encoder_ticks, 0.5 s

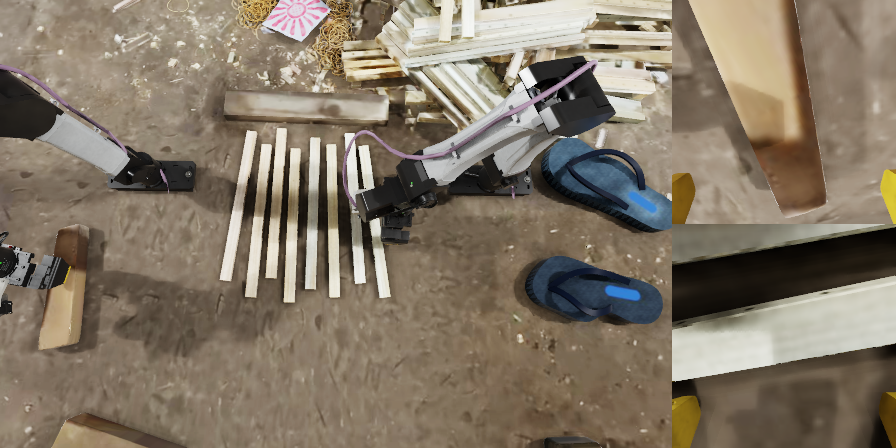R joints 111 93 44 -39 0 23, -87 -167 13, -2 4 -100, 100 -5 -2, 94. L joints 144 94 68 -64 0 -26, -233 567 106, -1 1 -100, 17 99 0, 94. Camera -307 -29 873, 22 -1 -97, 1 -100 1
3306,3102,2548,1607,2049,2314,94,3687,3113,2823,1323,2044,1754,94

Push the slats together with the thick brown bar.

3309,3110,2544,1596,2048,2305,94,3732,3182,2859,1342,2051,1685,94
